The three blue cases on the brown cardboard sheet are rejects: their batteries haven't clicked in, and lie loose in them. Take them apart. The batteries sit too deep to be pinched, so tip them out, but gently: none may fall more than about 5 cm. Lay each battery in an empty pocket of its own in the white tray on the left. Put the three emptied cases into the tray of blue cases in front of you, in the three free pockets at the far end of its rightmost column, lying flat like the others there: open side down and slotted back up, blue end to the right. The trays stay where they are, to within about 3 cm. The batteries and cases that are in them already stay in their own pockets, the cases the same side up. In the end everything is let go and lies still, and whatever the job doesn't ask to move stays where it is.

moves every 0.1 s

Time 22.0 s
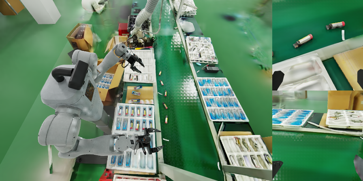C559 R540689272596524515515501401082e398682258 L513691421575559470462501408083e406680395

R498500502499497503462 L499501498501504502460
R495499504499493505462 L498502497501509503460
R492495507497487509475 L497504493504518506473e497478543
R488495509495482514494 L496505491506526509492e500467557
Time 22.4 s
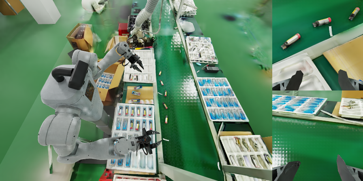C559 R537690275589537528529502404045e401680250 L512692418564564458445501417042e407675405

R486490510493477515500 L493509491509532511500
R485490511491475516500 L493509490510534511500
R485490510488475516500 L494507490512534509500e521442557
R486491512487475515500 L493507491514535508500e526438550
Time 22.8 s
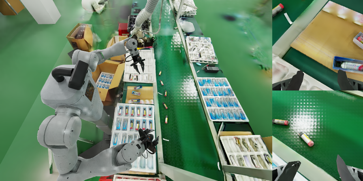C559 R529687281562561549561502421044e416671228 L509695412531577444411502454041e414656427

R485494512485474514500 L492509492515535507500
R485495512484474513500e558427443 L494507492515535505500
R484495510482475512500 L496504491515535502500e536454518
R485496507480475510500 L497502493515535500500e534459512
